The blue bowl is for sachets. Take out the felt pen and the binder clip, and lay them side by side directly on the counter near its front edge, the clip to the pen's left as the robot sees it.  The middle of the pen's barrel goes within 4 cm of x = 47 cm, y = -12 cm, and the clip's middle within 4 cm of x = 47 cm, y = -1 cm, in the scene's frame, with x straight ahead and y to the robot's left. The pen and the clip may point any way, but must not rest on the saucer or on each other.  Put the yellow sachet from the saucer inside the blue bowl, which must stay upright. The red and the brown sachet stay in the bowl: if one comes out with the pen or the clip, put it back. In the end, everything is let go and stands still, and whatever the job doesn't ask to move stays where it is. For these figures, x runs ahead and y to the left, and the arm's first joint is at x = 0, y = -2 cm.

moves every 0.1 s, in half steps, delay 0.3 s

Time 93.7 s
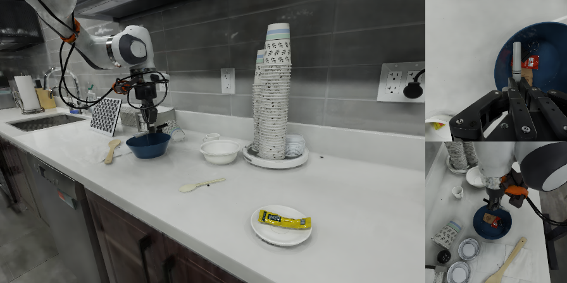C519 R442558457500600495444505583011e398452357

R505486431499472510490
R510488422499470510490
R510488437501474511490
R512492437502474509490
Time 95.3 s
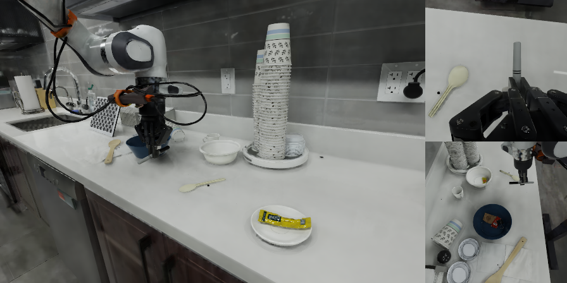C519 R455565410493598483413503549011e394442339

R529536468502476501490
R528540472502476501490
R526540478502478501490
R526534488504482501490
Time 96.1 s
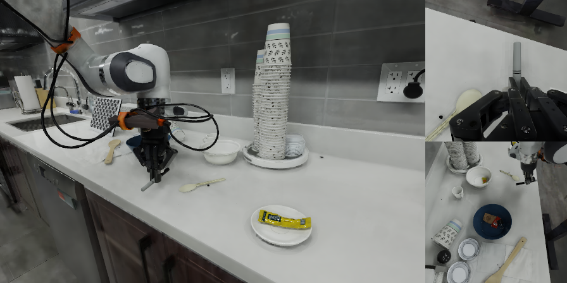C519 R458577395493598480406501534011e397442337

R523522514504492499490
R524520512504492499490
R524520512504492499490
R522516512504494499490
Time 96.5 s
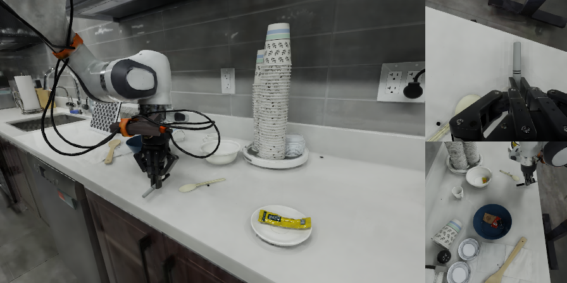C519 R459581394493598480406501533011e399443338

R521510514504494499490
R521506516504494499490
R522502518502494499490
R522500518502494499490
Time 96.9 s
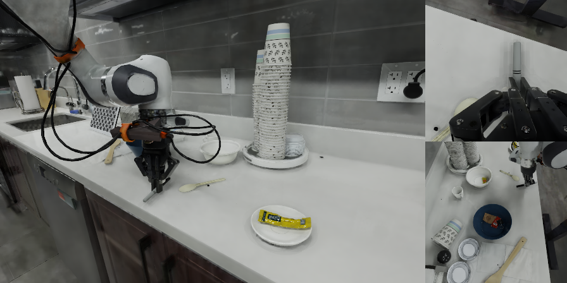C519 R459584393493598480405500533011e400444339

R519500515502494501490
R517500515
R512502511
R504502507
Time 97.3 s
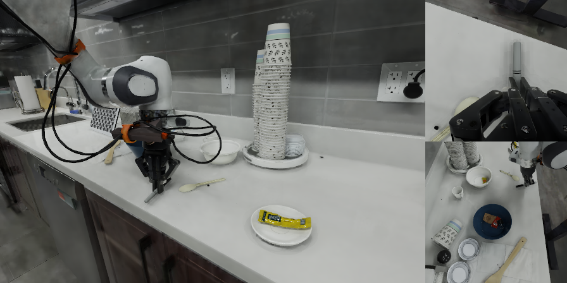C519 R460584394495598480405501531011e401445339

R499500504
R496498501
R494496498
R495496497
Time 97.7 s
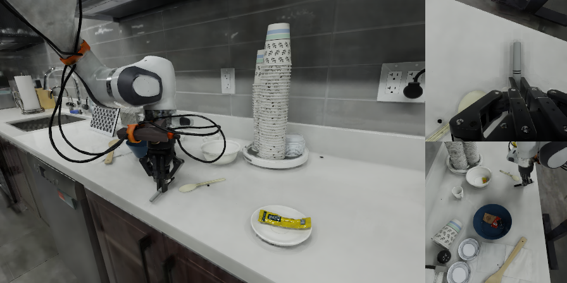C519 R462584395495598481405500530011e402445340

R497496497
R497496495
R497496495
R497496497
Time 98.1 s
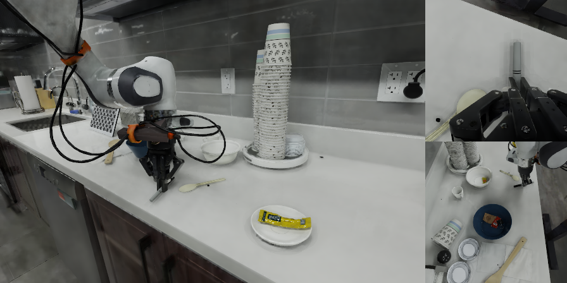C519 R462584396494598481404500530011e402446340

R499496498
R498496499
R498496499
hold
hold
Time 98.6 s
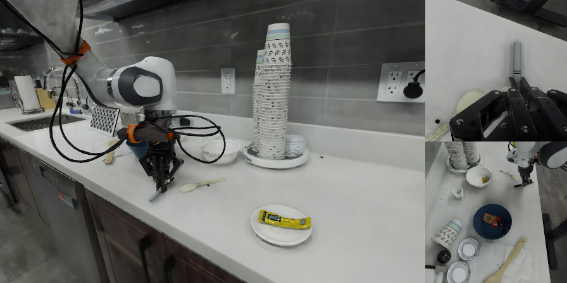C519 R462584396494598481404500530011e402445340

hold
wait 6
R498502499500500500527
R498502499500500500527
R498502499500500500526
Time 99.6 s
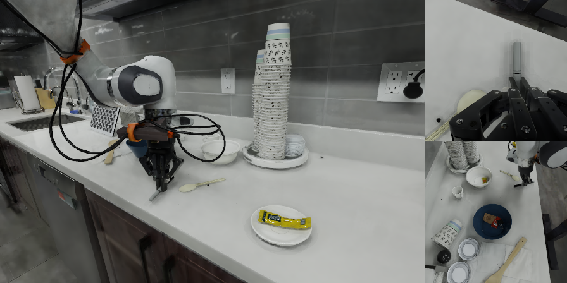C519 R462584396494598481404500530011e402445340

R498502499500500500516
R498502499500500500507
hold
hold
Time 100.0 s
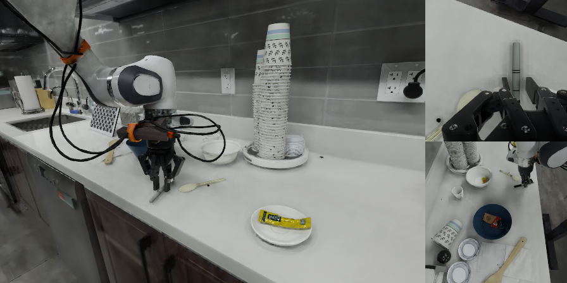C519 R462584396494598481404500530038e402445339

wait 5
R499474504
R498448508
R487416528505498497500
R477390548510496494500
R462390577514494493500
R449398594516492494500
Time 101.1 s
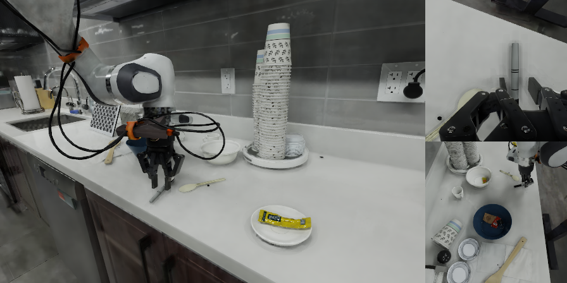C519 R462580396495598481404501529038e399444338

R444424597514492495500
R447448594511494497500
R455466587511496499500
R459478588511498499500
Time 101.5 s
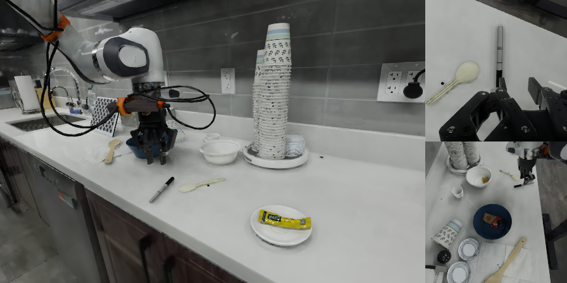C519 R456564409502599488403505525038e391440336

R461484593513498499500
R464488598513498499500
R463496604513498497500
R464504606513498497500
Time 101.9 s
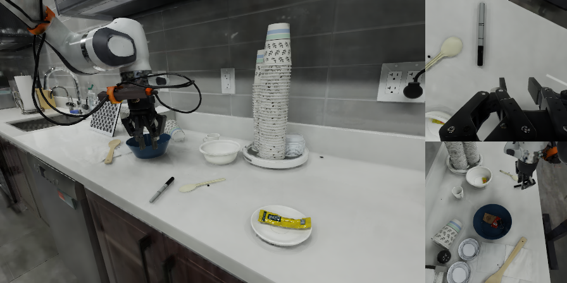C519 R449559420505600492403507521038e387439336

R468510609513498497500
R472518608513496497500
R474522609514496495500
R476526609512496495500
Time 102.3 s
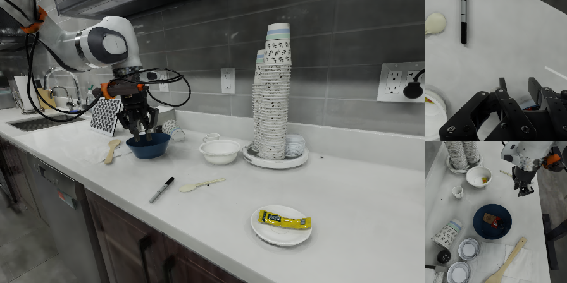C519 R442557431507600497402508520038e386439338

R477532604512496495500
R479534596509496496500
R486536585509496496500
R491532574509498498500
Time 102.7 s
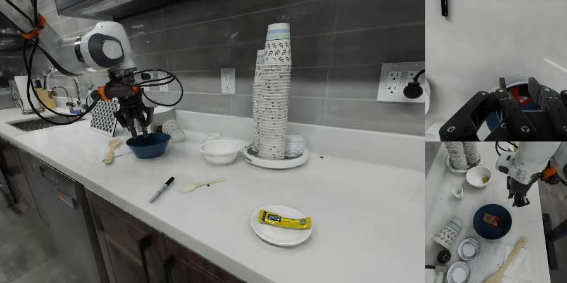C519 R435559445510599504402510517038e388442343

R496528563507498498500
R501528552
R503528544
R505528538
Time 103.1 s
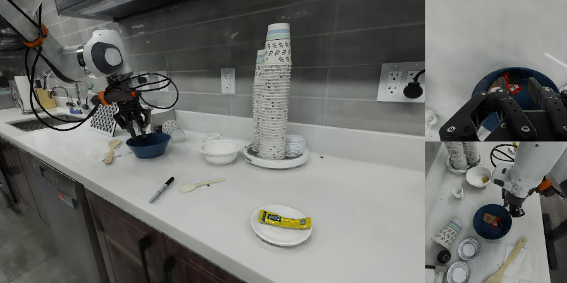C519 R431562454512599508402511515038e390444347

R505528536
R507528535504500499500
R507528535
R508526533
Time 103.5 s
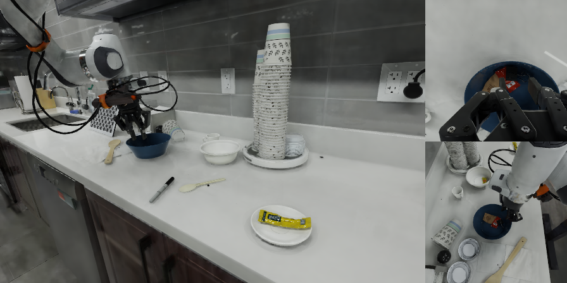C519 R430564456512599508402511515038e392445350

R509522529
R510518525
R512514524
R512512524
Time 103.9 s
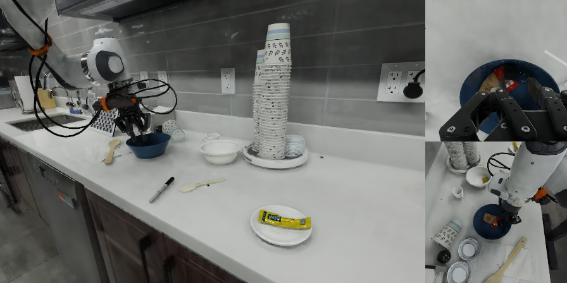C519 R429566458512599509402511514038e392446351

R513512522
R513512522
R510512519
R507510514
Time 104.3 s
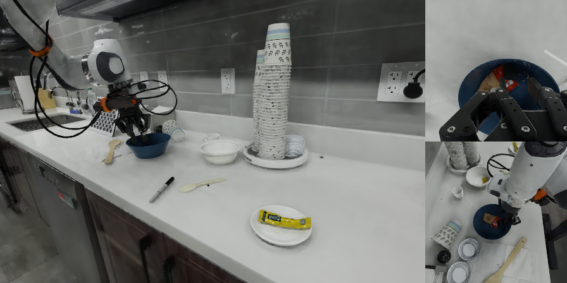C519 R429567458512599509402511514038e393447352

R504506509
hold
hold
R501494496
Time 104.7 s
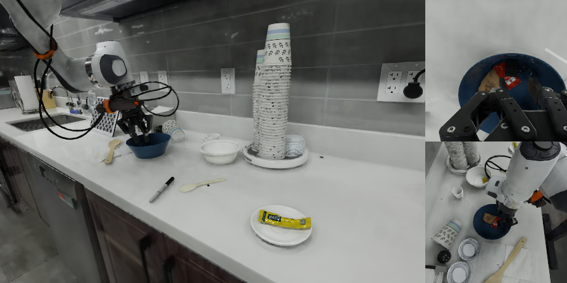C519 R431569461513599510402511515038e394448353

R499496496
R500496494
R500496494
R500496494
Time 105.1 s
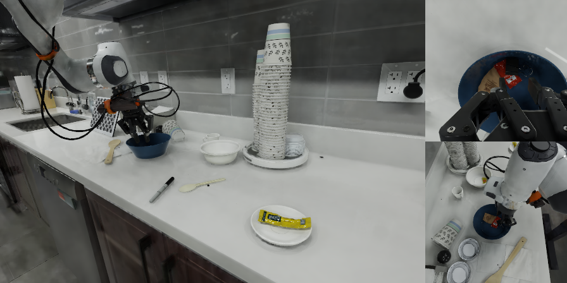C519 R431569462513599510402511515038e394449354

R500496494
R500496494
R500496494
R500496494
R500498494
R498498493
R498500493
R497500495
R499500496
hold
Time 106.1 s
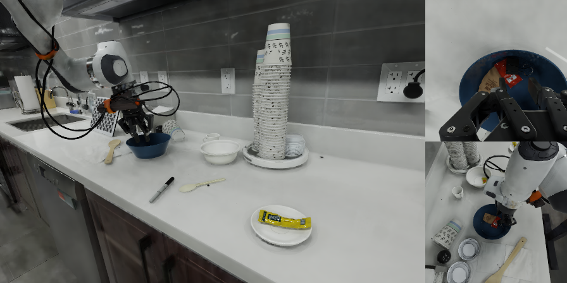C519 R431568461513599510402511515038e394449354

hold
hold
hold
R503510505
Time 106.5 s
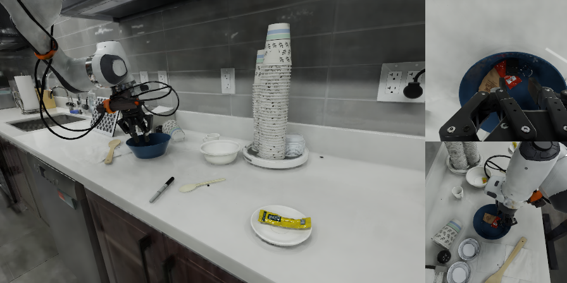C519 R431568461513599510402511515038e394448354

R506520510
R507528514
R507538520502498501500
R508546525
R507550529502496501500
R507550529
R505550530
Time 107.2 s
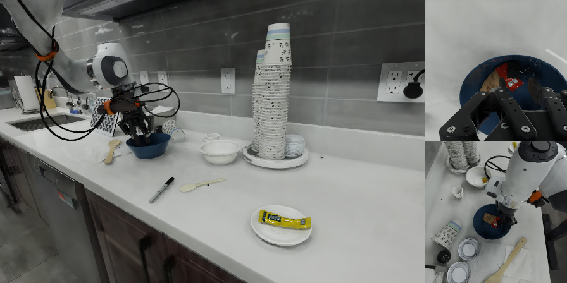C519 R431570460513599509402511515038e395449354

R505546530
R505542530
R505536530
R505534530
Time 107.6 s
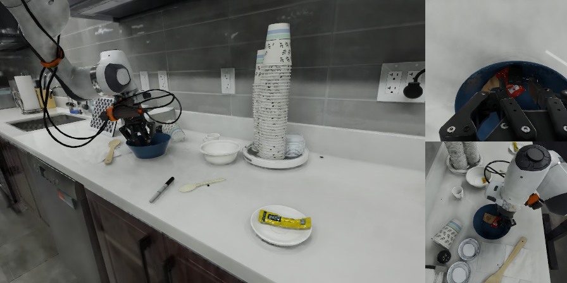C519 R432576460512599509402511513038e397451356

R505532530
R505530530
R505528528
R503528528
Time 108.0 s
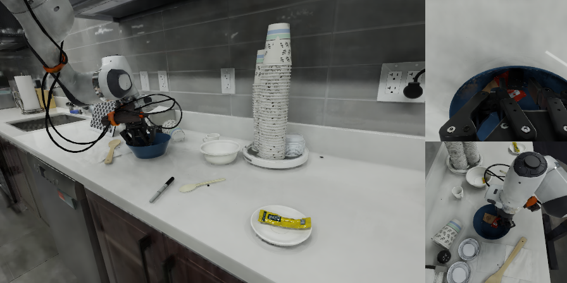C519 R432579460512599509401511513038e398453358

R503524528
R503522528
R503518528
R504516526
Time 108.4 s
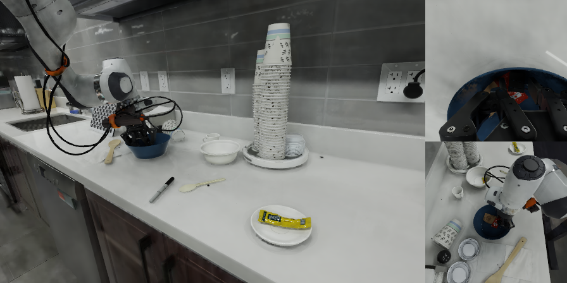C519 R432581460512599509401511513038e398453359

R504516526
R504514526
R502514523
R502512517
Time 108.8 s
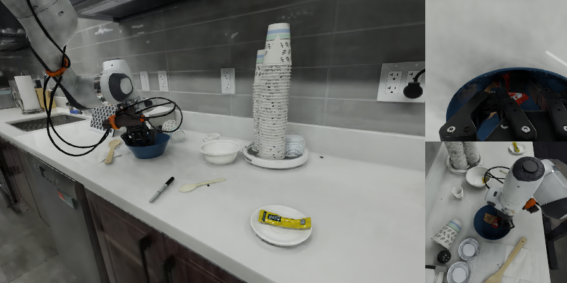C519 R432582461512599509401511513038e399454360

R503506511
R501504502
R499504498
R497504495
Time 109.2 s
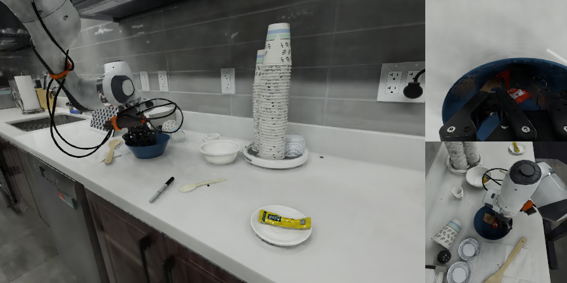C519 R432583464513599510402511513038e399456361

R497504495
R497504495
R497504495
R497504495
R497504495
R497504495
R497504495
R497504495500500500463
R497504495500500500463
R498504493500500500466
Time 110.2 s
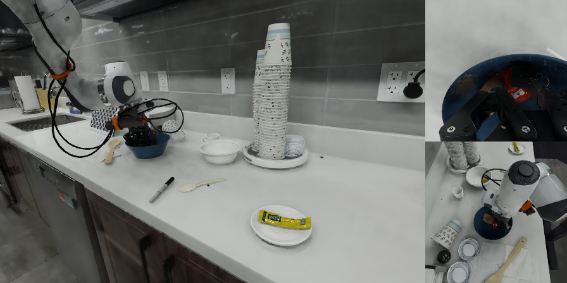C519 R433584464513599510402511513038e399456361

R496508491498500501476
R496508491498500501476
R496508491498500501476
R496508491
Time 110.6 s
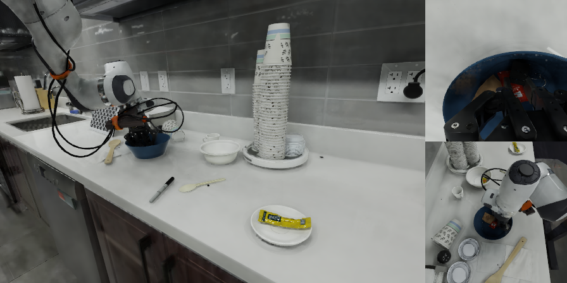C519 R433583465513598511402512513025e399456361

R496508491
R496506491
R496506491
R496506491
R496506491
R496506491
R496506491
R496506491
R496506491
R496506491
R496506491
R496478491
R496450491
R498408485498508501490
R499368481497516503490
R501348455496530507490
R504346429497542510490
R507386403497544510490
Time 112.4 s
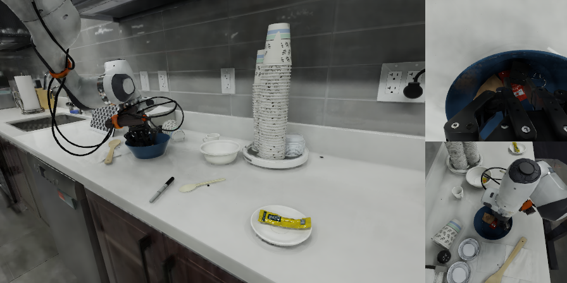C519 R433579465513599510402512516025e398454359

R507426384497544512490
R501458385497538512490
R501480383497538512490
R501490385497538510490
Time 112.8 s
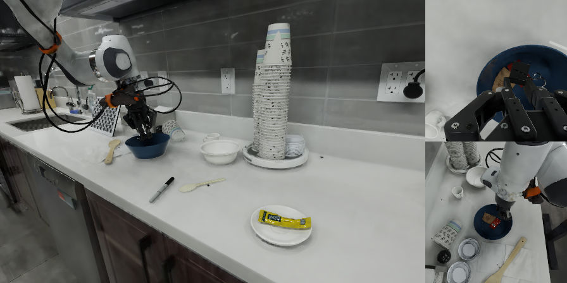C519 R436562457512599507407509535025e393447351

R501492391498536508490
R501496393498536508490
R502500395500538508490
R502502403502536507490
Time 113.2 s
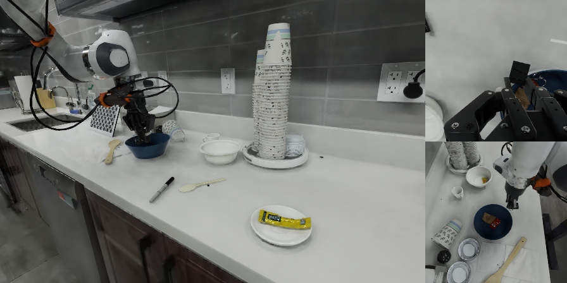C519 R439563444509600503413506550025e390443345

R504512406502536507490
R501518407502538507490
R501520416502536507490
R499526423504536507490
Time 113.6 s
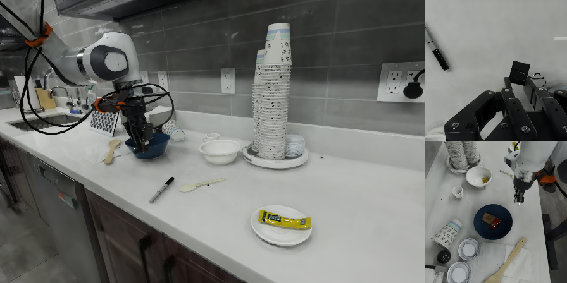C519 R441567430506600500424504564025e389441341

R498526435505532505490
R498524446503528505490
R497520456503524505490
R497510470503518505490
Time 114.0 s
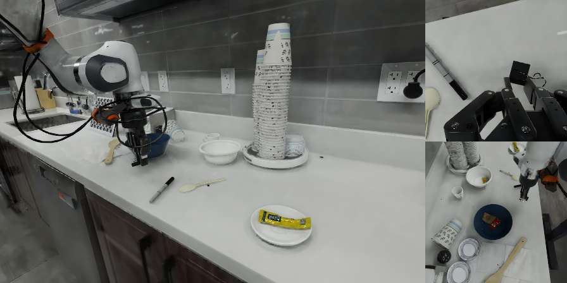C519 R442575418502600498437503578025e389440339

R497510481503512503490
R497510489503508503490
R498512493503506503490
R500512494504504501490
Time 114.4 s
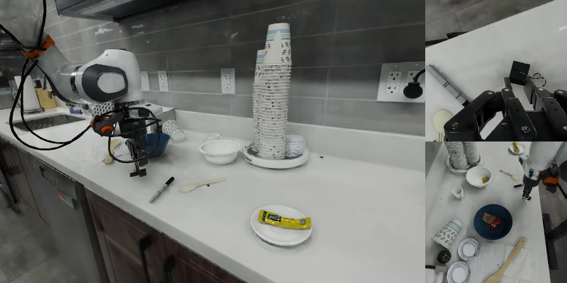C519 R443579412501600498444503583025e390440338

R500512494
R502512492
R502510492
R502504494
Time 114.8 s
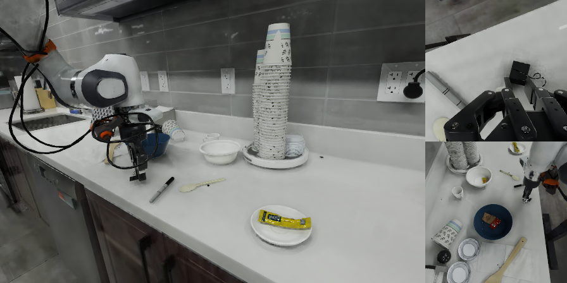C519 R442582412500600498446502584025e391441339

R503498495
R503494497
R503494495
R503494495
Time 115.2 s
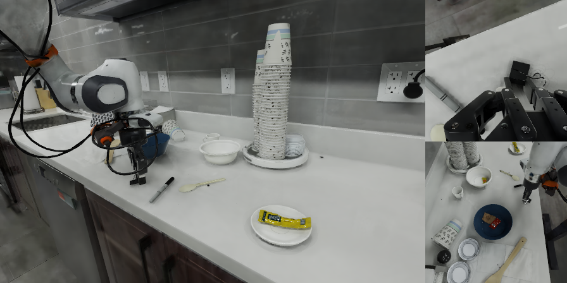C519 R442585411500600499446501584025e392442340

R503494495
R502494494
R501494496
R497494497
R496494499
R494494498
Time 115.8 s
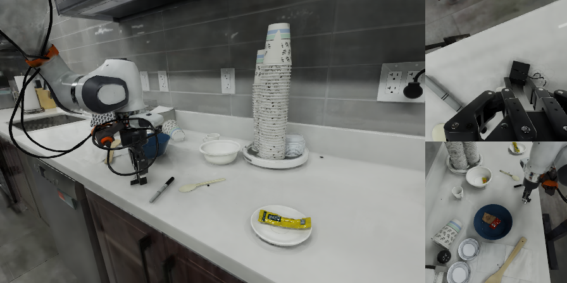C519 R443585411500600499447501585025e392442340

R496494499
R496494499
R498494499
R500494500
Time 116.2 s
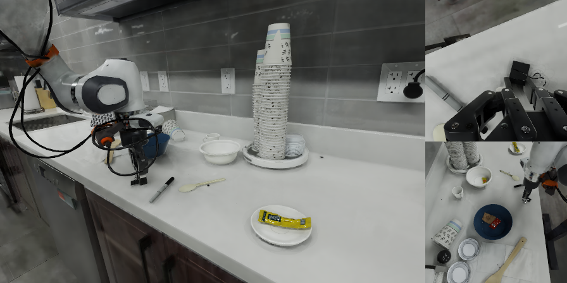C519 R443585411500600499447501585025e392441340

hold
hold
hold
hold
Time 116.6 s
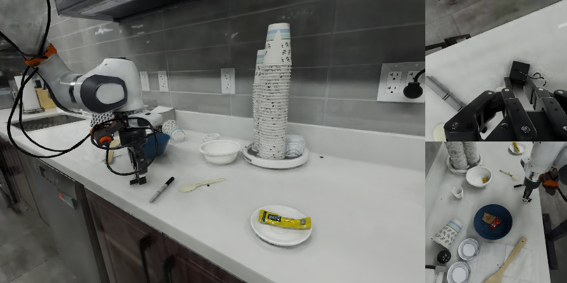C519 R443584411501600499446501584025e392441339

hold
R498502499499500502516
R498502499499500502516
R498502499499500502516
R500502500499500502508
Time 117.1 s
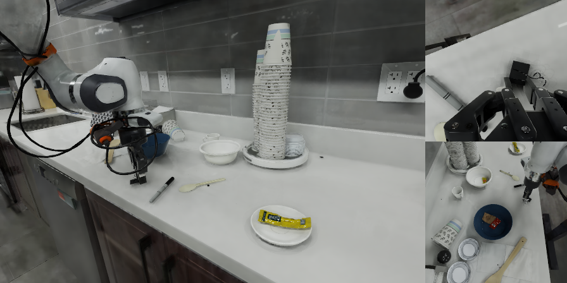C519 R443584411501600500447501584025e392441339

hold
hold
hold
hold
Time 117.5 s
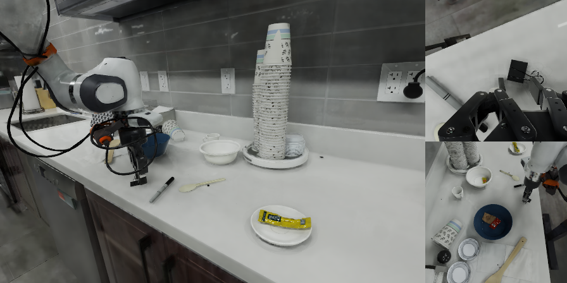C519 R443584411500600500447501585041e392441339

hold
hold
hold
R509474498
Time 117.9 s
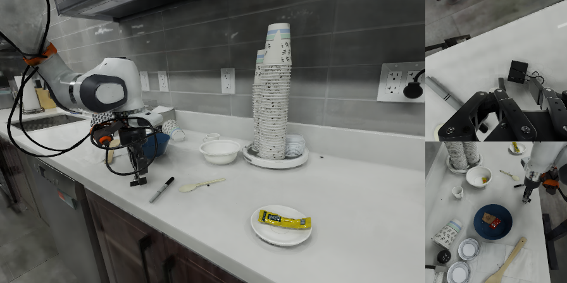C519 R442584410500600499447501585041e392441339

R518448492
R551424472502508501500
R578408454502518499500
R589420443502524499500
R590438439501526498500
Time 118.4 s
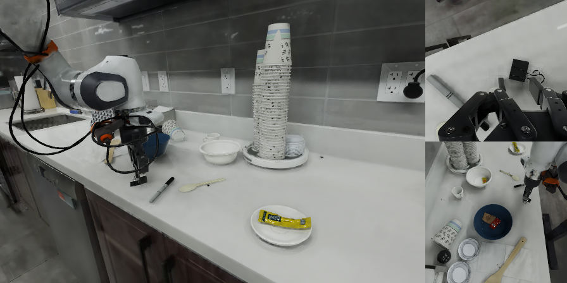C519 R444580410499600499447500585041e390440337

R583456443501524498500
R558474461501518498500
R558482466500518500500
R563484463500520500500
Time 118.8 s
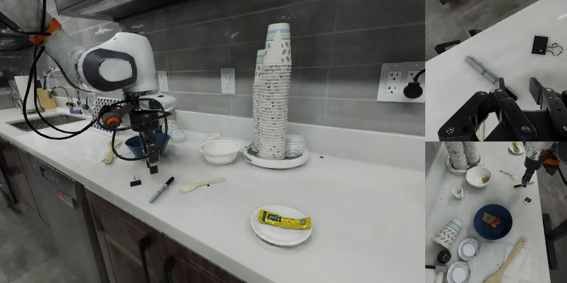C519 R457571402499600500457499590041e388438332

R576482456502524501500
R565486465502520501500
R567492464500520500500
R571496465500522500500
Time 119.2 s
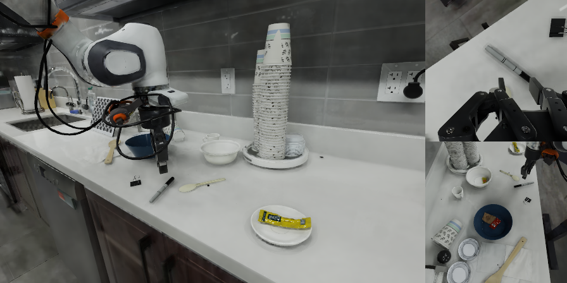C519 R465567395500600501466499594041e389438330

R580498461500524500500
R568502470500520500500
R573504467500522500500
R577506466499524502500
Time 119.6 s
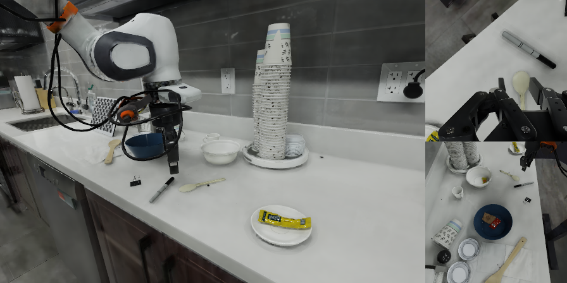C519 R476565388500600502476498597041e391439329

R587504460499528502500
R572506469499524502500
R574508468500524500500
R577510466500526500500
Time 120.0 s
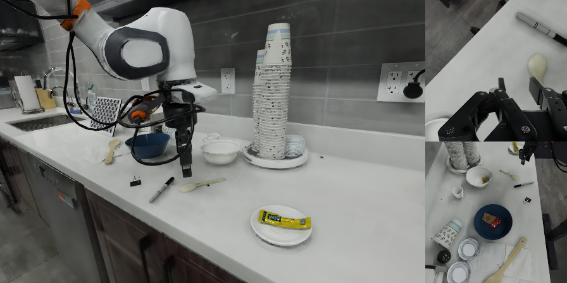C519 R486564381500600503485497599041e395440329

R587508460498530499500
R573508467498524499500
R577510466498526501500
R579512465499528502500
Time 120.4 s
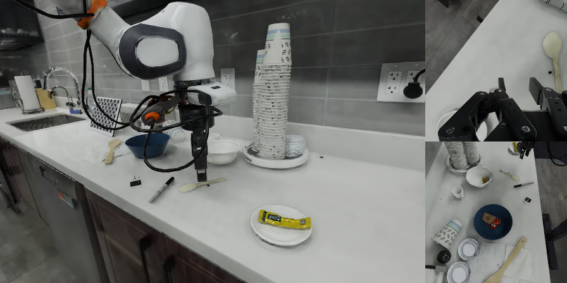C519 R495564375500600504495496600041e400442329

R589512459499530502500
R574512468498524499500
R577514464498526499500
R581516465498528499500
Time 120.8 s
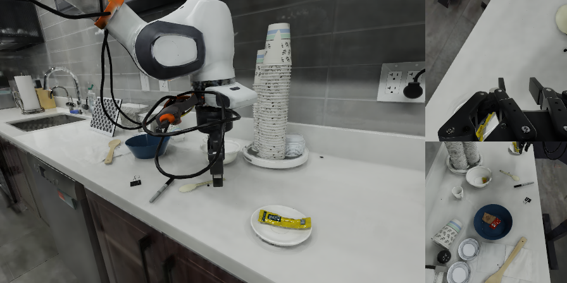C519 R504564370500600504504496600041e404444329

R589516459498530501500
R575516466498524501500
R577518466498524501500
R574520468498524499500
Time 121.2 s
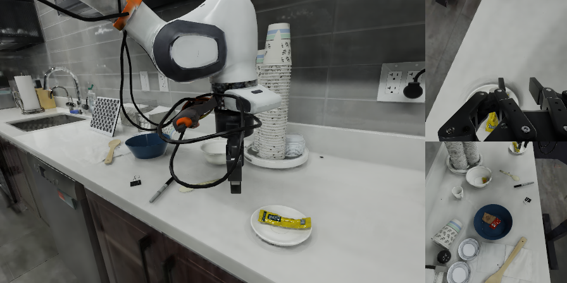C519 R515565363501600505516495599041e411448330

R572520469498526499500
R567518472498524499500
R557516478498520501500
R548516481498516501500
